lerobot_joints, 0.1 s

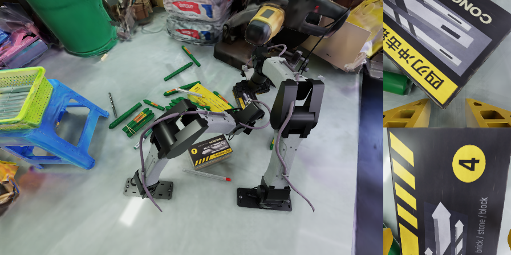R joints 4 126 106 -58 -2 -11, 472 -188 62, 19 5 -98, 27 -96 0, 94. L joints -55 122 77 -6 -14 -17, 338 -174 28, 56 -36 -75, -54 -84 -1, 28. Camera -69 10 712, 46 9 -89, 9 -99 -5
{"right_j1.pos": 4.1, "right_j2.pos": 126.4, "right_j3.pos": 105.5, "right_j4.pos": -58.0, "right_j5.pos": -1.8, "right_j6.pos": -11.4, "right_grip.pos": 100, "left_j1.pos": -54.8, "left_j2.pos": 122.1, "left_j3.pos": 77.2, "left_j4.pos": -6.0, "left_j5.pos": -14.3, "left_j6.pos": -16.7, "left_grip.pos": 30}

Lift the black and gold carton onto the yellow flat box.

{"right_j1.pos": 4.1, "right_j2.pos": 127.0, "right_j3.pos": 104.8, "right_j4.pos": -57.2, "right_j5.pos": -1.7, "right_j6.pos": -11.4, "right_grip.pos": 100, "left_j1.pos": -54.8, "left_j2.pos": 122.1, "left_j3.pos": 77.2, "left_j4.pos": -6.0, "left_j5.pos": -14.3, "left_j6.pos": -16.7, "left_grip.pos": 29}
